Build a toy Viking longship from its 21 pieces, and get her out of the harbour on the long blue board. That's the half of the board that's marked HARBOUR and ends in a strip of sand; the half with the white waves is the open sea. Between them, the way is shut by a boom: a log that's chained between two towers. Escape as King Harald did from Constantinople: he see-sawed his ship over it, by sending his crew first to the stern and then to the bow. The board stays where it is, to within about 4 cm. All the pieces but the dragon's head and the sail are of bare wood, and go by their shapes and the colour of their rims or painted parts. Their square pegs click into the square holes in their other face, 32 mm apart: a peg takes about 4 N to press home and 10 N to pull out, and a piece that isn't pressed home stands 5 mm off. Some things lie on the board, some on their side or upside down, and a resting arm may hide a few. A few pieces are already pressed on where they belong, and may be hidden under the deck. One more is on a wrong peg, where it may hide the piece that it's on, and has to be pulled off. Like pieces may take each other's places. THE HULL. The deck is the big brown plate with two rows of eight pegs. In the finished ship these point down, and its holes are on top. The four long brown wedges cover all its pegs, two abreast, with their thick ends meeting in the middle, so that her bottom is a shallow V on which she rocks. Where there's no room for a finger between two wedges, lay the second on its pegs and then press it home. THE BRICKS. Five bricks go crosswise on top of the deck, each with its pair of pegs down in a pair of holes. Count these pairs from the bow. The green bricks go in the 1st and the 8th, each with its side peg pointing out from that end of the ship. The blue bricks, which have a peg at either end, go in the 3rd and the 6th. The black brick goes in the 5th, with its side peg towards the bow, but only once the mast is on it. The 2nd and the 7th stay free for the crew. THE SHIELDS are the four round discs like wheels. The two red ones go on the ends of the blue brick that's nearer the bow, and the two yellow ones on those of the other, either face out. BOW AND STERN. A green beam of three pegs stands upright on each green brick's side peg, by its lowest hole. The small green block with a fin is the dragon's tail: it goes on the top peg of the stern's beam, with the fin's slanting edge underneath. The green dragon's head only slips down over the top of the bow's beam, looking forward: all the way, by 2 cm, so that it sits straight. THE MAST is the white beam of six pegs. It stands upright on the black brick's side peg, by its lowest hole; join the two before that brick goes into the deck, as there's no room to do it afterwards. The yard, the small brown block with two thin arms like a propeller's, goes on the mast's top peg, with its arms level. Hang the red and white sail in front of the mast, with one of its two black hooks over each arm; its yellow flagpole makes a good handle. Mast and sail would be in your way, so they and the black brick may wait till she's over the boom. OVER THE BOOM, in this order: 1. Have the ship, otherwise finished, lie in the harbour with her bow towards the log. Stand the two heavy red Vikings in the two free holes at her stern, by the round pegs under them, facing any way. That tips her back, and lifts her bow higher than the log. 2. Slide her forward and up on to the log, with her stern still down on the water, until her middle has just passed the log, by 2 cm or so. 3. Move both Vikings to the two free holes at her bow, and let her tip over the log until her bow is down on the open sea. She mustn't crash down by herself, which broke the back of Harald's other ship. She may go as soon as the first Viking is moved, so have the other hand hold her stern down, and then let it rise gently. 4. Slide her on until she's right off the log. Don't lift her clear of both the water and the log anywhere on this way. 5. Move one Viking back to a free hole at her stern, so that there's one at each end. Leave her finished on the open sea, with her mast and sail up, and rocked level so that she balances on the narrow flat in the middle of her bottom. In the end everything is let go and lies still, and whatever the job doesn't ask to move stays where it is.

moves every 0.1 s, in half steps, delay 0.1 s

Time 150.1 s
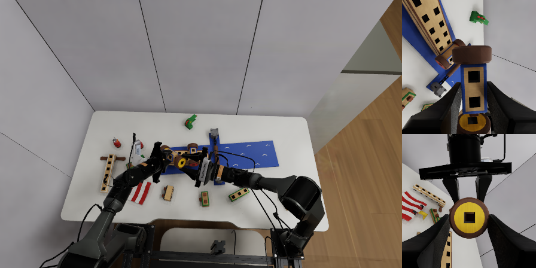C561 R481713333405505532519430569050 L470717342547562563514424564032

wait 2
R500502503
R499504504
R499504507
R499502507499500501490
R500502508
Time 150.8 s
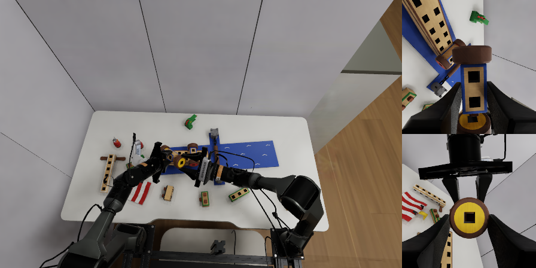C561 R481713334405505532520430569050 L470717342547562563514424564032

R500502508
R499504510
R498504509
R495504509
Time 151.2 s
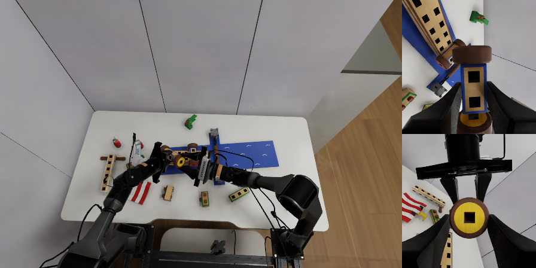C561 R480713335405504532520431570050 L470717342547562563514424564032

R495504509
R496504507
R499504504
R500504503 L504502498
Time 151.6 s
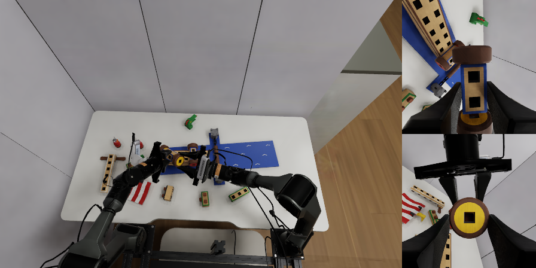C561 R479713335405504532521431569050 L470717342546562564513424564032

R502504504 L505502497
R502504504 L504502498
R500504503 L504500498
R500504503 L504500498
R502504504 L504500498
R501504501 L504500498
R501504501 L504500498
L504500498
L503502497
hold
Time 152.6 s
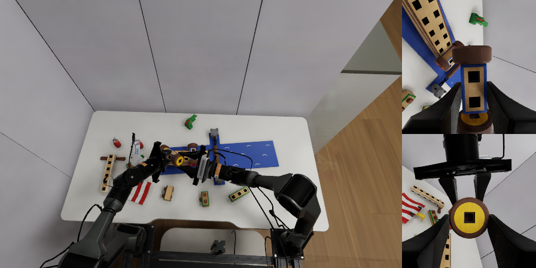C561 R479713336405504531520431569050 L470717342546562564514424563032

hold
R503504500
R504506498
R505508497
R505508497
R505510497
R507512498
R507512498
R507514498
R504512498
